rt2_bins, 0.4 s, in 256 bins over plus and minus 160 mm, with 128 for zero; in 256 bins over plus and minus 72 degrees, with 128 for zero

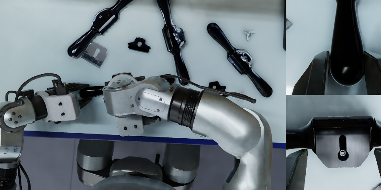R 181 58 30, -6 -2 -100, -31 95 1, 52. L 141 142 14, 23 -71 -67, -95 -32 1, 26. Camera 313 54 704, -22 -5 -97, 18 -98 1

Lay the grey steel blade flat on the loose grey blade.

0 130 129 121 128 128 128 91 128 128 128 128 128 128 255
